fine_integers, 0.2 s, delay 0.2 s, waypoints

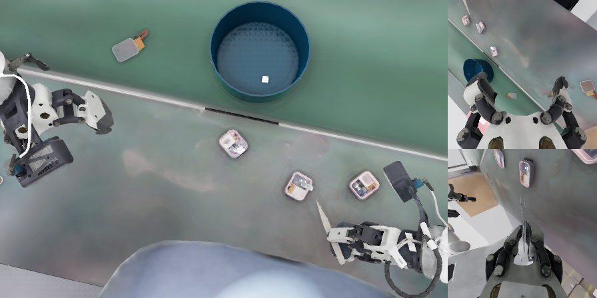R 258 -155 78, 1 82 -57, -19 -56 -81, 7. L 302 257 180, -19 -54 -82, -61 72 -33, 120. Camera 181 8 983, 19 4 -98, 21 -98 0
25756,-15513,7771,-21705,2064,1005,674,30240,25664,17978,8052,-25729,6725,11955

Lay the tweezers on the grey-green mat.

25952,-15471,6571,-21705,2075,1009,536,30150,25600,17913,8064,-25654,6751,12017
